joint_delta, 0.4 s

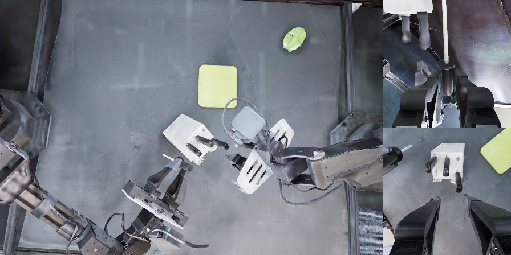R joints 20 -15 25 -29 57 69, -50 -99 211, 23 51 -83, 81 -57 -12, 30. L joints -38 30 7 90 97 -90, -89 9 211, 84 -54 9, 39 71 59, 15. Camera -164 -12 973, 20 1 -98, 6 -100 1

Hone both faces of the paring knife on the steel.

R484500544497464508501 L500500500500500500485
